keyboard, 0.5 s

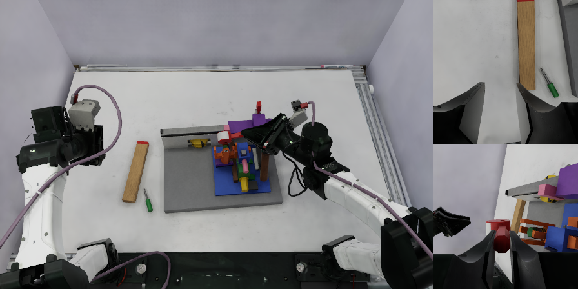R 84 733 480, -71 16 69, 39 90 19, 16. L -330 753 430, 10 76 65, 99 0 -15, 38. Camera 954, 0 86 52, 100 0 0

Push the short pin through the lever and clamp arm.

R> a1 f5 k1 x16
